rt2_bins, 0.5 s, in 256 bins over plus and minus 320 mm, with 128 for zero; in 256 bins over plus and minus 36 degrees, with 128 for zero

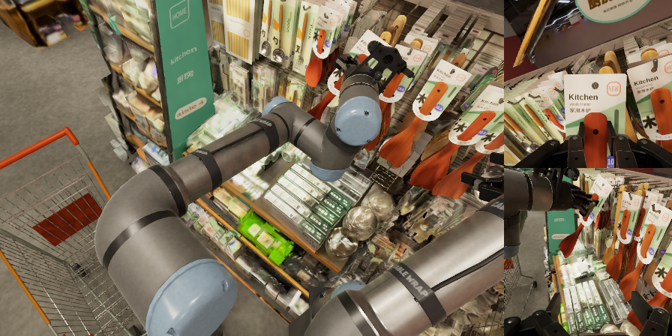R 219 -415 1416, 69 49 -53, 57 -82 -1, 88. L 513 -225 1424, 93 -23 -28, -32 -86 -38, 30. Camera -125 8 1884, 55 3 -84, 7 -100 1

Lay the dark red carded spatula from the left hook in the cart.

0 128 128 128 128 128 128 0 123 132 129 128 128 128 254
